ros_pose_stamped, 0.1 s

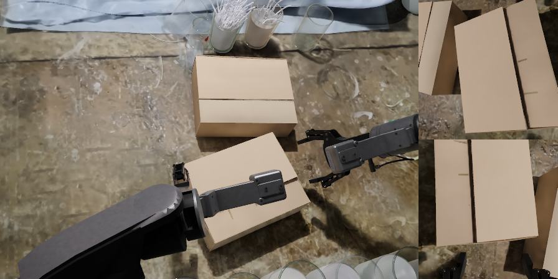R 441 -183 111, 15 50 -85, 94 19 27, 70. L 395 65 113, 41 -24 -88, -91 -17 -37, 70. Camera 163 192 859, 40 -21 -89, -14 -97 17
right_pose: {position: {x: 0.4411, y: -0.1831, z: 0.1110}, orientation: {x: -0.586, y: -0.764, z: -0.252, w: 0.094}}
right_gripper: {position: 0.0704}
left_pose: {position: {x: 0.3945, y: 0.0651, z: 0.1133}, orientation: {x: -0.727, y: 0.642, z: -0.239, w: 0.045}}
left_gripper: {position: 0.0701}

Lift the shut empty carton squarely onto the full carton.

right_pose: {position: {x: 0.4429, y: -0.1844, z: 0.1081}, orientation: {x: -0.578, y: -0.769, z: -0.255, w: 0.095}}
left_pose: {position: {x: 0.3902, y: 0.0625, z: 0.1133}, orientation: {x: -0.736, y: 0.632, z: -0.241, w: 0.043}}
left_gripper: {position: 0.0694}
